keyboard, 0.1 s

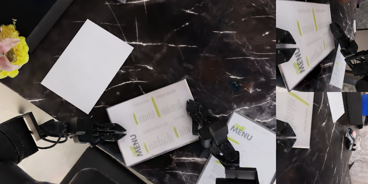R 181 1148 207, -41 45 79, 89 -1 46, 4. L -56 1148 110, 89 45 0, 0 0 -100, 8. Camera 1172, 0 98 21, 100 0 0

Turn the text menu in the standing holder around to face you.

R> d2 s7 L> a2 w8
